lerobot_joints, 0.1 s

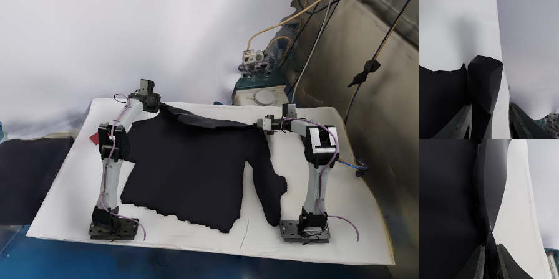R joints 2 132 88 -9 -54 -90, 512 -241 67, 31 83 -47, 80 3 60, 9. L joints -10 146 132 -38 -4 -87, 632 298 93, 62 -5 -78, 76 -19 62, 31. Camera -173 -12 992, 54 1 -84, 1 -100 -1
{"right_j1.pos": 2.3, "right_j2.pos": 132.3, "right_j3.pos": 88.2, "right_j4.pos": -9.5, "right_j5.pos": -54.3, "right_j6.pos": -90.0, "right_grip.pos": 10, "left_j1.pos": -10.2, "left_j2.pos": 146.0, "left_j3.pos": 131.9, "left_j4.pos": -37.8, "left_j5.pos": -3.6, "left_j6.pos": -86.7, "left_grip.pos": 35}

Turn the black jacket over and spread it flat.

{"right_j1.pos": 2.3, "right_j2.pos": 133.4, "right_j3.pos": 91.1, "right_j4.pos": -14.0, "right_j5.pos": -55.1, "right_j6.pos": -84.1, "right_grip.pos": 0, "left_j1.pos": -9.5, "left_j2.pos": 141.0, "left_j3.pos": 124.7, "left_j4.pos": -36.7, "left_j5.pos": -7.4, "left_j6.pos": -86.0, "left_grip.pos": 35}
